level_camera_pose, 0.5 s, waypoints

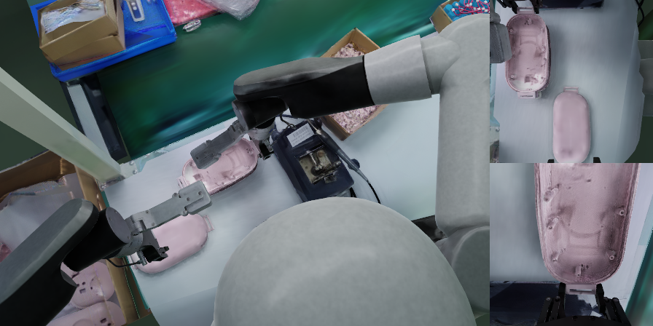R 31 1011 283, 1 100 1, -48 0 88, 38. L -171 893 67, 16 98 9, 48 0 -88, 50. Camera 1084, 0 97 23, 100 0 0
R508753321501600501452500588038 L457723267516598509548500412050

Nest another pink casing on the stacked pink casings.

R508755321501600501452500588000 L457723267515598509548500412051
